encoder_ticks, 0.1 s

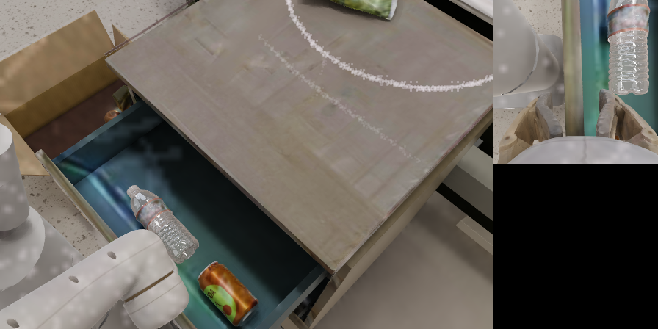R joints -26 -26 55 147 54 48 -99, 134 -80 -142, 6 37 -93, 100 -3 6, 52. Camera 105 -381 670, 35 37 -86, 73 -69 0
1753,1749,2670,3726,2661,2591,926,52

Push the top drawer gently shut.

1766,1775,2674,3711,2626,2553,964,46
